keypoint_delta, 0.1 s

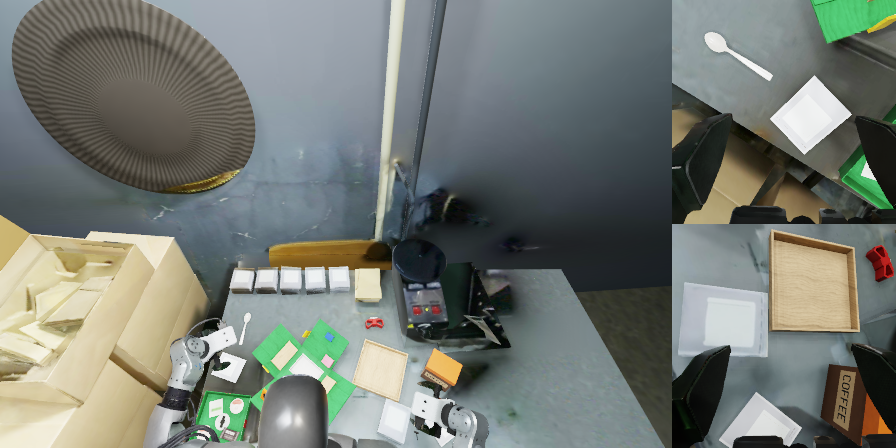R 228 935 196, -46 78 42, 34 -28 90, 82. L -322 940 334, 26 91 33, 44 19 -88, 82. Camera 1071, 1 75 66, 100 -1 0

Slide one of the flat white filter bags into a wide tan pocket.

R504504507565530460505531473 L516523522437514454499520474
